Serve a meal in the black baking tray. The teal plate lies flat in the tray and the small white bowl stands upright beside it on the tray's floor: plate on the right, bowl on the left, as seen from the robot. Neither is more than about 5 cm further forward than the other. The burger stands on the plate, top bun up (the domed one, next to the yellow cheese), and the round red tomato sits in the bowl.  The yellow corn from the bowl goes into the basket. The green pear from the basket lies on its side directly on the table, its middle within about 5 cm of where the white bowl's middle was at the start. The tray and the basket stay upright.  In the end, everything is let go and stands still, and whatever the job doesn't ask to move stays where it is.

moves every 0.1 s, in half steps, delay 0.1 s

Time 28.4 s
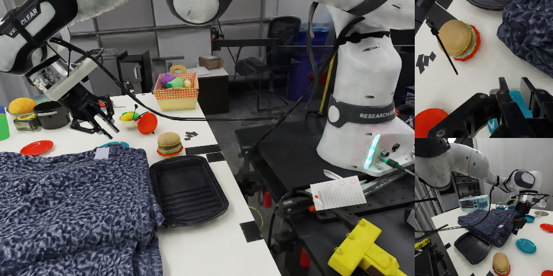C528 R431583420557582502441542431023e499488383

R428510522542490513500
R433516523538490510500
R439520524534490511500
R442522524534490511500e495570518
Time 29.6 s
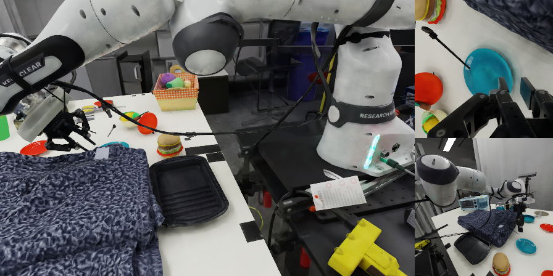C528 R413591420545583533436556447023e498508385

R484504513508494502500
R488504508506492498500
R492500506503494498500
R491494508
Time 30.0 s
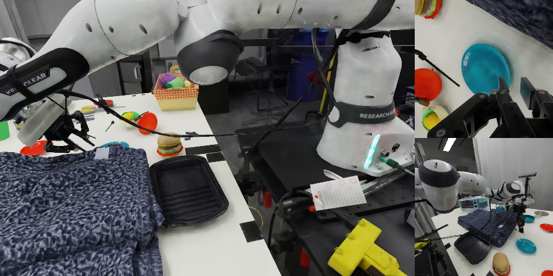C528 R412593420544582535437557448023e498512387

R492492513
R493492512
R495494511
R498500504
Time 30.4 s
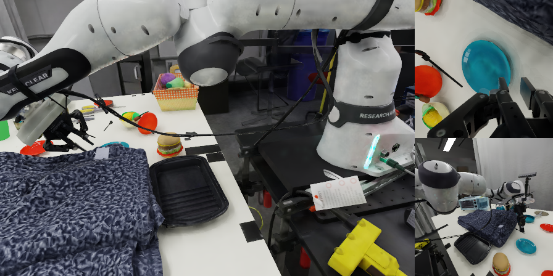C528 R411591422543582537437557448023e498513388

hold
hold
hold
hold
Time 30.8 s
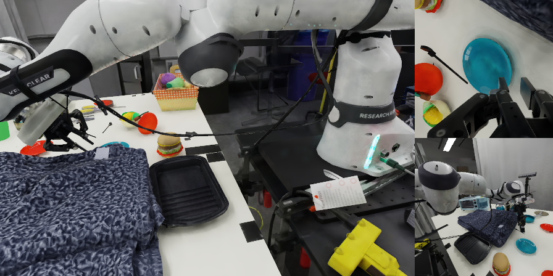C528 R411592422543582537437557447023e498513389

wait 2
R508512504500500500500
R516526509
R519534514
R521540517e497444423
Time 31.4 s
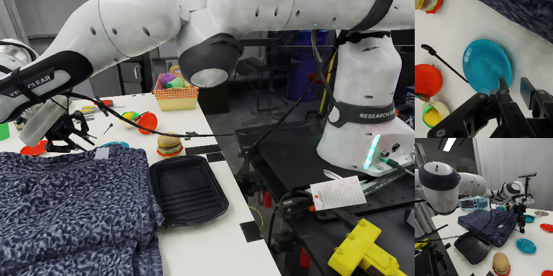C528 R412595423544582538438558447023e498513387

R525534512
R527522511
R524512508
R521508506
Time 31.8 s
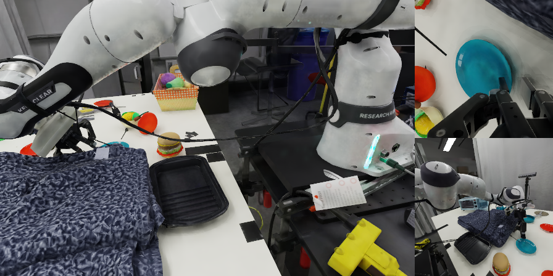C528 R415601425544581539438559447023e498510381

R517504503
R514506503
R511506502
R511506502
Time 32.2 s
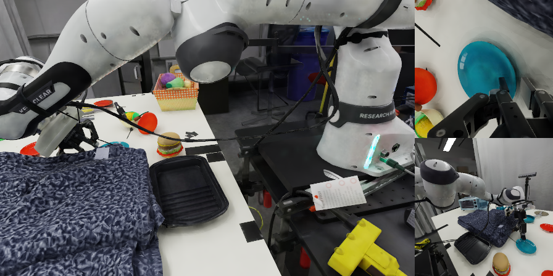C528 R416601425544581539438559447023e498508379

R508506502
R508506502
R507506500
R507506500
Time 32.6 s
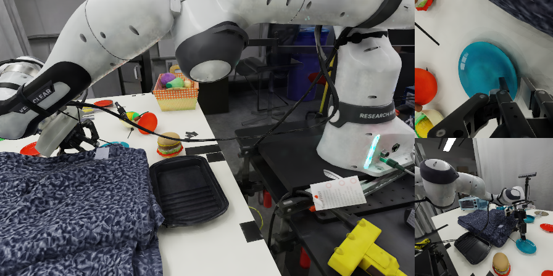C528 R416601426544581539438559447023e498508379

R507506500497502502477
R511506502497502499477
R513506506497504499479
R513502508499504498489
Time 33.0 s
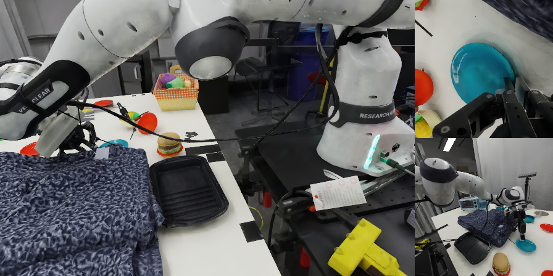C528 R416601425543582538438557446008e498506377

R509500506499502498492
R505502504499502498492
R501502502500500500493
hold
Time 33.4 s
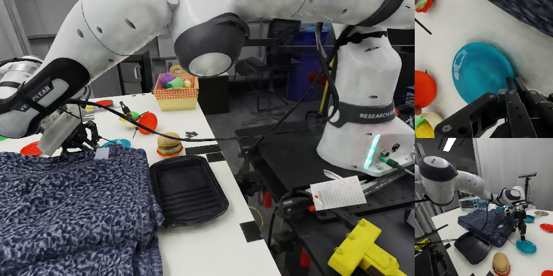C528 R417601426543582537438557447006e498505376

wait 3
R499474498
R499444498
R499420498
R497398499
R500416500
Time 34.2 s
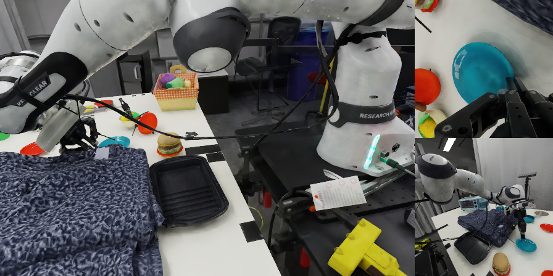C528 R416595425542582537437557446006e498501375

R506440501
R512464504
R515480504503502493493
R511486505504502495493
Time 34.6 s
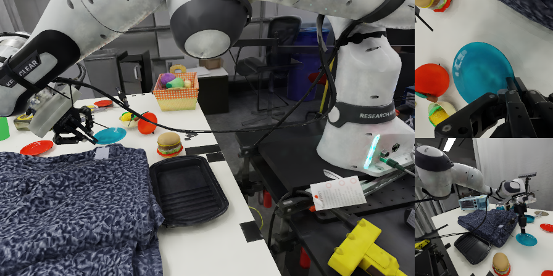C528 R416589425542583536437556446006e499497373

R505488504
R499490503
R497492502
R497494499
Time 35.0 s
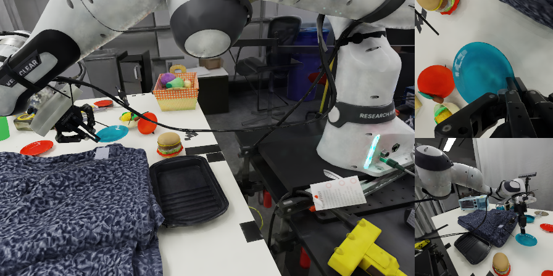C528 R417588426544582537438557447006e499496373

R496498501
R496498501
R497500499
hold
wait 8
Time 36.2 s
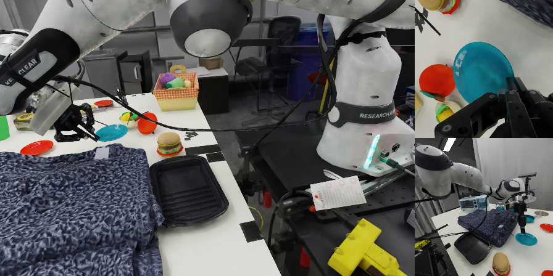C528 R417587426544582537437557447006e499495371

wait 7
R509480492498494501494
R519456485498490501494
R549428465495480503494
R575406447493470504494
R600418433492466503494
R621440426489466502494
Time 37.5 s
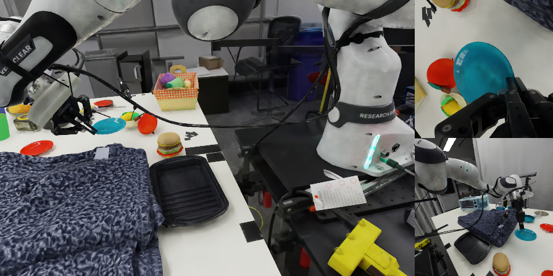C528 R418579422539582542441557442006e502487364

R636468431488466501494
R614488458490474499494
R609496465491474501494
R603498467492472503494
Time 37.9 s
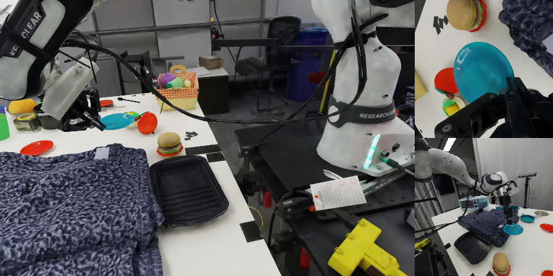C528 R431573411532583545451556433006e515469347

R605496463492468503494
R590494469492474503494
R593492462492474503494
R594492461492470503494
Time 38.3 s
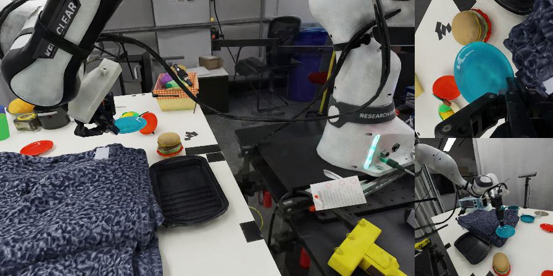C528 R441574405526583549460555427006e525461341

R599492458492468503494
R584494468492474503494
R588494463494474502494
R591496463494470502494
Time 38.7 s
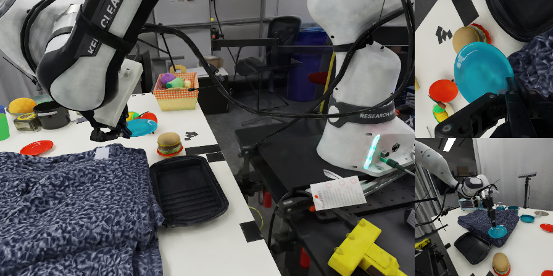C528 R451573398520583552469555423006e536454336

R598496459494468502494
R583496469494474502494
R588502466494474502494
R589506464496472501494
